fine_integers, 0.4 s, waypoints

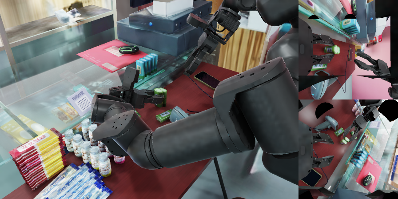R 463 -247 143, 41 28 -87, 57 -82 0, 54. L 511 -110 62, 1 -91 -42, -100 -1 -1, 39. Camera -69 622 694, 53 -63 -57, -76 -65 0
46329,-24697,14270,-27652,-8708,-7352,5420,51140,-10957,6167,15229,-15191,9815,3915

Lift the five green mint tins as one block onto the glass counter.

46329,-24697,14270,-27646,-8695,-7347,5518,50968,-10990,5657,15244,-15239,9658,5488
